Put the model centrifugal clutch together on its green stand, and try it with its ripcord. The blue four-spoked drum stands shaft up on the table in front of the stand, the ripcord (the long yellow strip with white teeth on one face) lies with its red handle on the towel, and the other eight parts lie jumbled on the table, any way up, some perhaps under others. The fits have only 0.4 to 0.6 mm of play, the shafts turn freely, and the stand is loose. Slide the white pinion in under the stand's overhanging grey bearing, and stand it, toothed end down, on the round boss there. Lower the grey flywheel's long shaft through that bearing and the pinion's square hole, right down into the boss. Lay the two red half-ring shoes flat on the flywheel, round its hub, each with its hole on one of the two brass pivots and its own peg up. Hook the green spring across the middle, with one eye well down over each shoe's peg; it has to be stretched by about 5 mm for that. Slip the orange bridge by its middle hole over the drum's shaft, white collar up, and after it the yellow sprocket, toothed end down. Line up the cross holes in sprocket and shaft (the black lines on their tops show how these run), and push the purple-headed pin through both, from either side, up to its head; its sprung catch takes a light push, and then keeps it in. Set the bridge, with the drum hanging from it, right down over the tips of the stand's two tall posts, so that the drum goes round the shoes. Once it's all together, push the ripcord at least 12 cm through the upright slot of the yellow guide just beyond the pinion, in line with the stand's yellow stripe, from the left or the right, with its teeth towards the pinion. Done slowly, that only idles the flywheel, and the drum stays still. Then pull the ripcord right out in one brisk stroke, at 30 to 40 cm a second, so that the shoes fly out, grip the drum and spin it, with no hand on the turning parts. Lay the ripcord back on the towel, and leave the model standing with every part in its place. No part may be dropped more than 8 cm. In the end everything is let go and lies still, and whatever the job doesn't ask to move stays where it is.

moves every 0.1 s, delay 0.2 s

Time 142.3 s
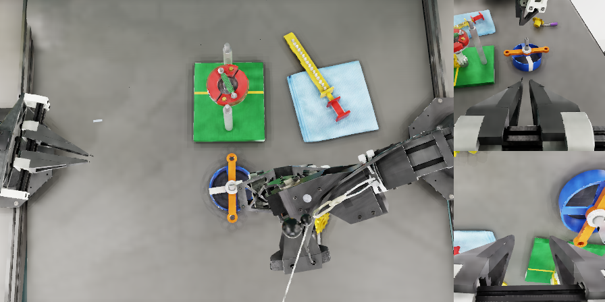C579 R523680268495596528403503474038 L442649275592536488487499401005

R549511476520464509508
R540512474517463511512
R533512472515462512508
R524517477513467510509
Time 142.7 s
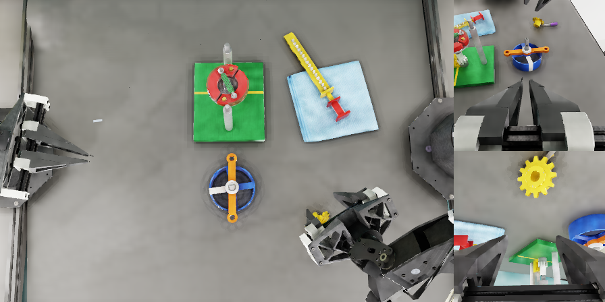C579 R541681257468586540422500437053 L442649275592536488487499401005

R516522483512472508506
R507520494509482505500
R502518501507490502500
R499512506505496500500
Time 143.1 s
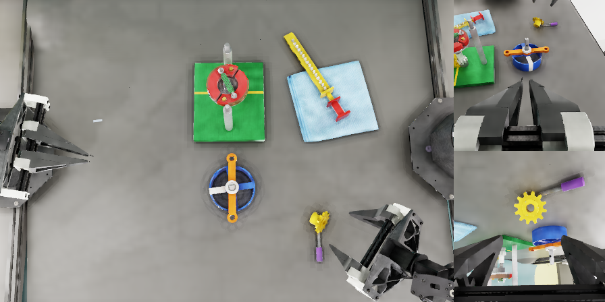C579 R547684247444577531448497414061 L442649275592536488487499401005

R500508507504498499500
R501508509504499499500
R501508508505499499500
R501507509504500499500
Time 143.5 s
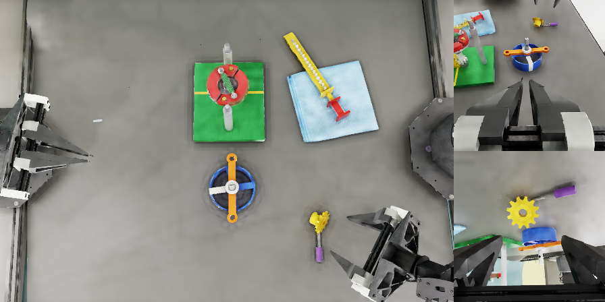C579 R546685246442576529451496413061 L442649275592536488487499401005

R502508509504500499500
R502508509504500499500
R502508508504500499500
R501506506504500499500
R501505505503500499500
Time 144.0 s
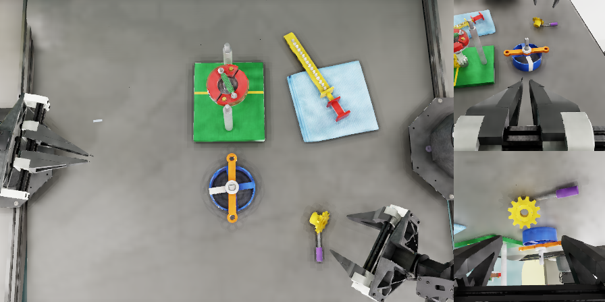C579 R546685247442575530452497412061 L442649275592536488487499401005

R500503504
R500502503
R500501502
hold
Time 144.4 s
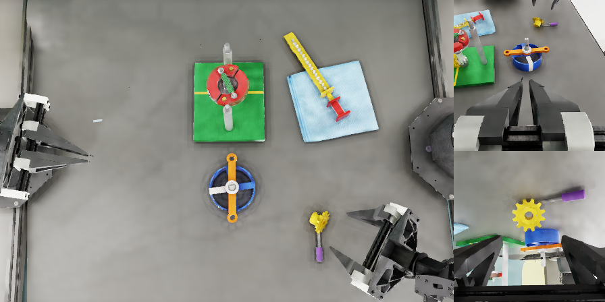C579 R547687248442575532452500412061 L442649275592536488487499401005

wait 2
R498504504501501500500
R496508506
R494510507501502500500
R492511505
R492510504500501501500
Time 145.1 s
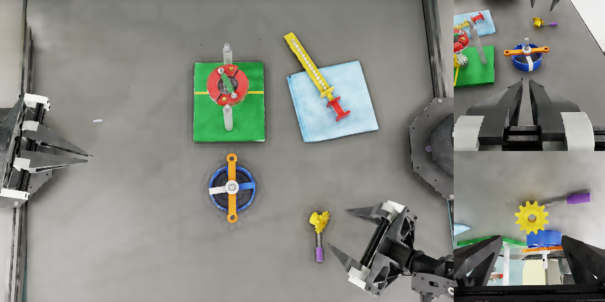C579 R546688250442575533451501413061 L442649275592536488487499401005

R493509503
R494507501
R495505501
R496504501
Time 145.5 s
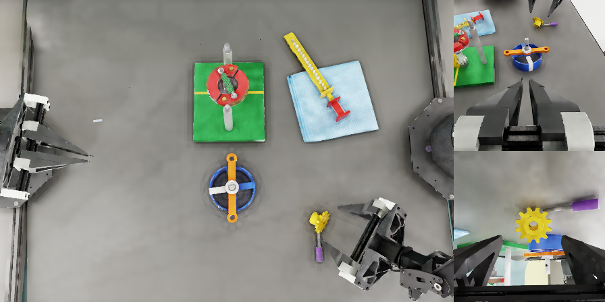C579 R543692251442574534450501413061 L442649275592536488487499401005

R496504501
R496504501
R496505502
R495505502
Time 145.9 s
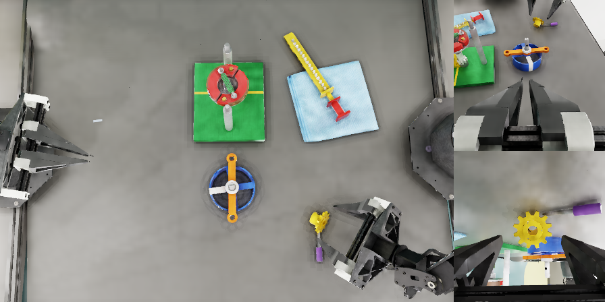C579 R542694252442574534450501413061 L442649275592536488487499401005

R495505502
R495505502
R497505502
R497503500
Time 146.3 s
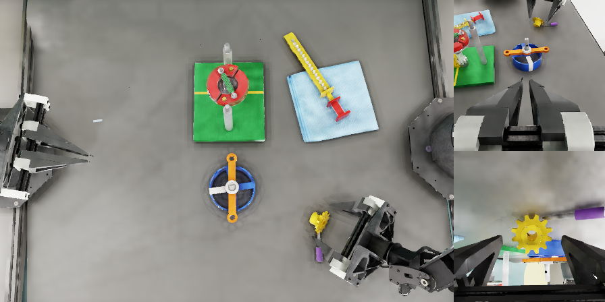C579 R541695253442574534450501413061 L442649275592536488487499401005

R498502500499500501500
R499501500
hold
hold
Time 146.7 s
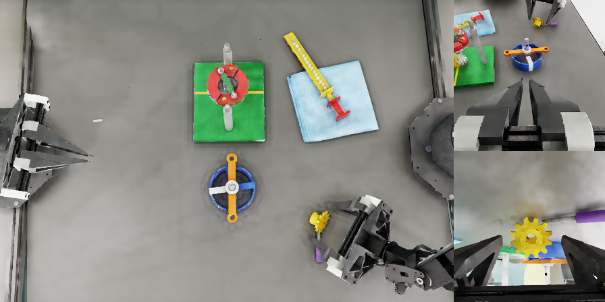C579 R539696253442574534450500413061 L442649275592536488487499401005

hold
hold
R500500500499499500460
R500500500500500500460
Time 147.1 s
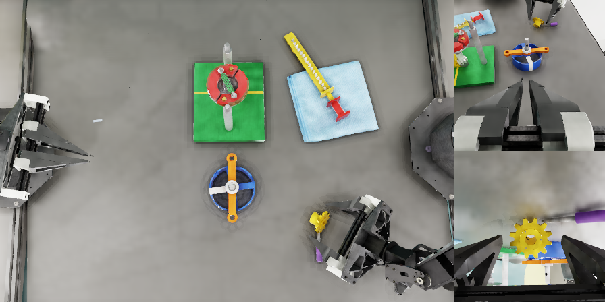C579 R540697253442574534450500413061 L442649275592536488487499401005

R499499500499500500460
R500499500500500500460
R500499500500500500460
R500499499499500500460
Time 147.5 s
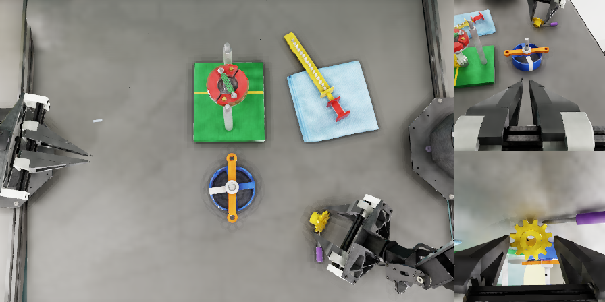C579 R540697253442574533450500413044 L442649275592536488487499401005

R498491498499500501490
R495482494497501502490
R496474495
R497471497499500501490
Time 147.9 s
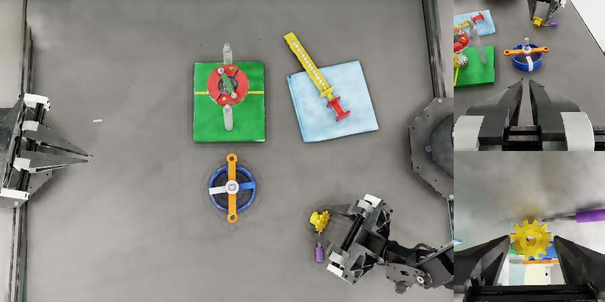C579 R540696253442574533450500413044 L442649275592536488487499401005

R499476498
R499482499
R499490498500500500490
R499496499
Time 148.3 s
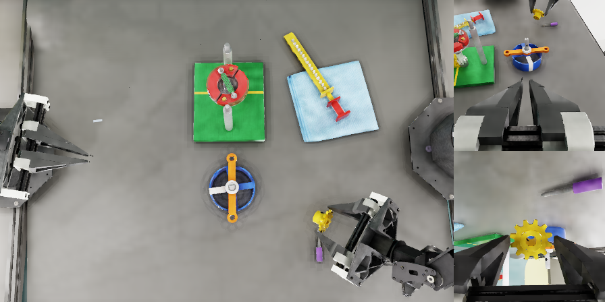C579 R540688253442574533450499413044 L442649275592536488487499401005

R499499497
R498498497
R498498497
R498498497
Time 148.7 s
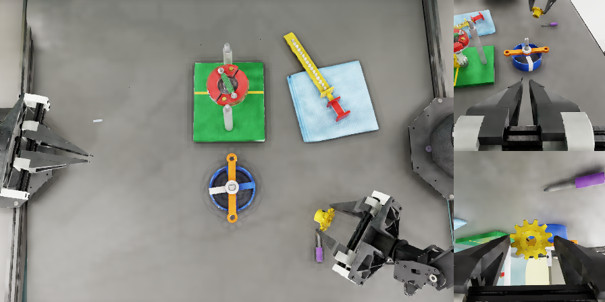C579 R540687254442574534450500414044 L442649275592536488487499401005

R498498497
R498498497
R498498497
R498498497
R498499497
R499499499
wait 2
R497492498502497502490 L504497498499500502500
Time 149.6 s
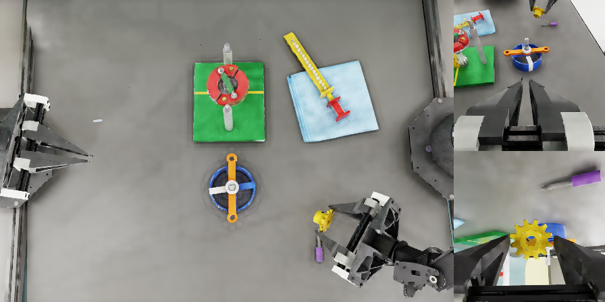C579 R540687253442574533450499414044 L442649275592536488487499401005

R494484495504494505490 L509494497497500504500
R486467495509491512490 L519486492494499507500
R481454495513488517490 L526480490492499509500
R475440495517488523490 L537474486489497511510
R472432495519488527490 L545470483486496512510
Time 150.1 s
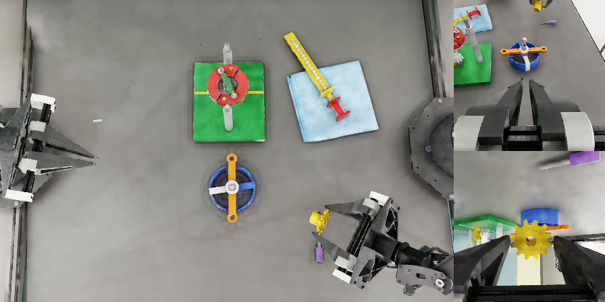C579 R536680253433566534456502410044 L446647274590542486488494401005

R469430495521491528490 L552466479484495512514
R468432496522494529490 L556462476482494511509
R469429495521498530490 L559460474481494510514
R470427495520501531490 L561458474480494508510
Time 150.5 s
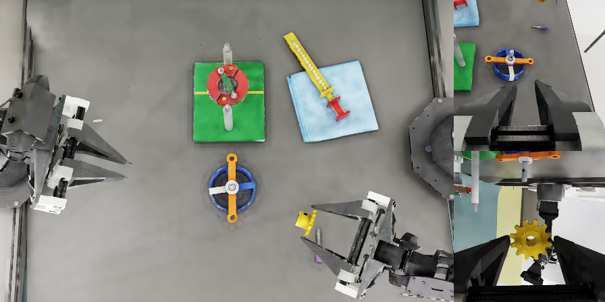C579 R526657252413534536466511407044 L463638268583553483496476403020

R473431495517503530490 L562457476480494507514
R476436495515504528490 L562454477479493505509
R484452495511503521490 L556456481481493504511
R490465496507502516490 L550459484483494502507
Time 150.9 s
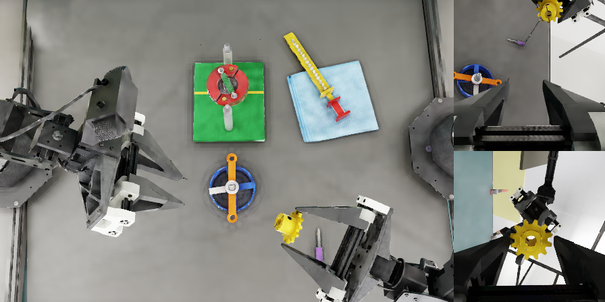C579 R515633250409493540459518410044 L485627260577559476508453412037

R496481496504501509490 L535467488488497500507
R498492497503500504490 L523472490491499499500
R499498498 L510478495495499498500
R499499497 L502483500497499498500
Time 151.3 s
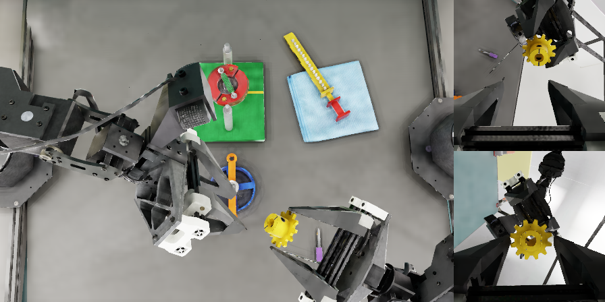C579 R512622250412476541454517413044 L502618253576558470516439422047

R499500498 L498484501499500497500
R499500498 L497486502
R500499498 L497486502499500497500
L497486502499500497500
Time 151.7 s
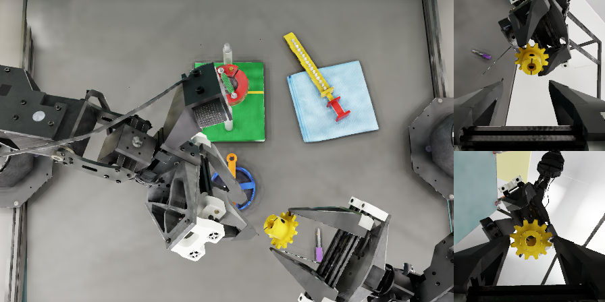C579 R512622249412475541454518413044 L504617252575558468517437424048

L497487503500500497500
L497489503
L498491501
L499495500
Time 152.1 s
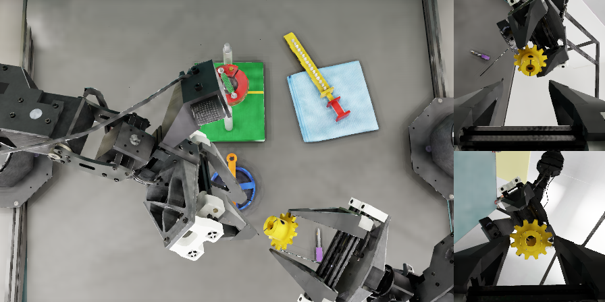C579 R512622249412474541454518413044 L504615253576557468516436425048

L499498500
hold
hold
hold
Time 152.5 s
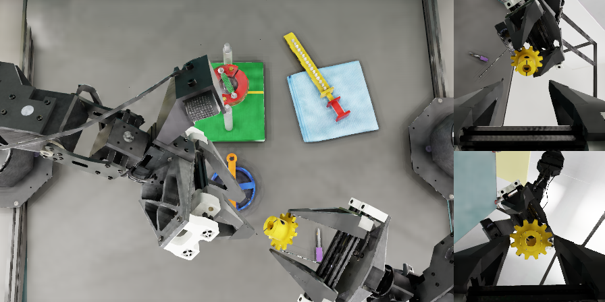C579 R512622249412474541454518413044 L503613253577556468515436425048

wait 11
L503502495500501499496
L506504492
L511508490500501499491
L514514489500501500493
L515517488500501500494
L515515490
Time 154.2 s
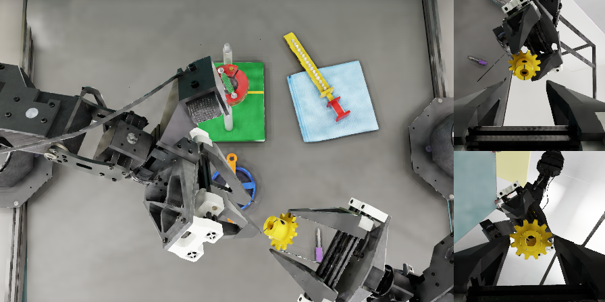C579 R512622249412474541454518413044 L506614252578554468514436425039

L514514490
L513514490
L510511492
L507509493
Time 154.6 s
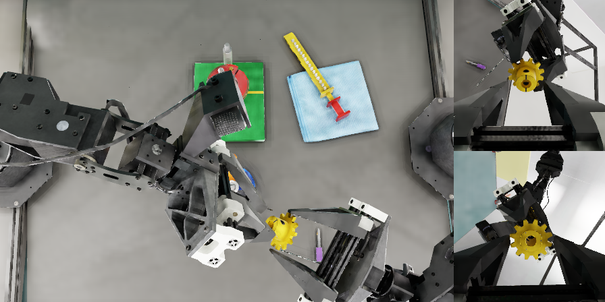C579 R512622249412474541454518413044 L510618250578554468514436425037

L504506494
L502505494
L502504494
L502504494
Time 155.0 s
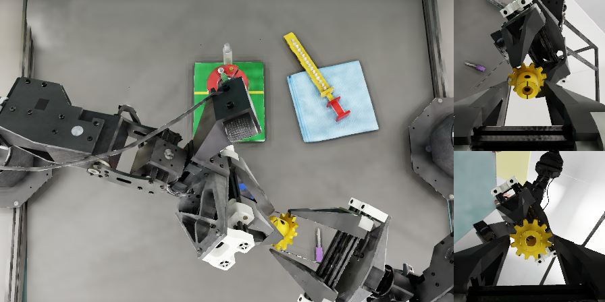C579 R512622249412474541454518413044 L512619250578554468514436424037

L501505495
L500503495
L500502498
hold
hold
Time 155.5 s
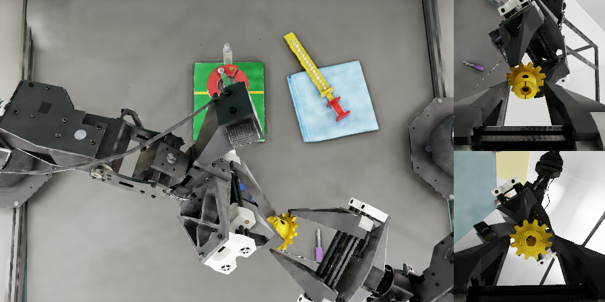C579 R512622249412474541454518413044 L512620249578554468513436424037

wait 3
L500501500500500501463
L501501501500500501463
L500500500500500500478
L500500500500499500478
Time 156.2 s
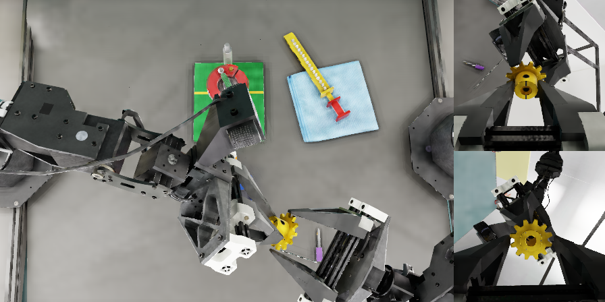C579 R512622249412474541454518413044 L512620249577555468513436424024

L500500500500499500478
hold
hold
hold
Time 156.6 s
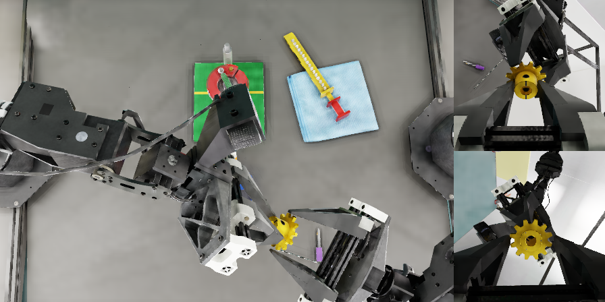C579 R512622249412474541454518413044 L512620249577555468513436424024

hold
R500500501500500500514
R500500500500500500511
R500500500500500500510
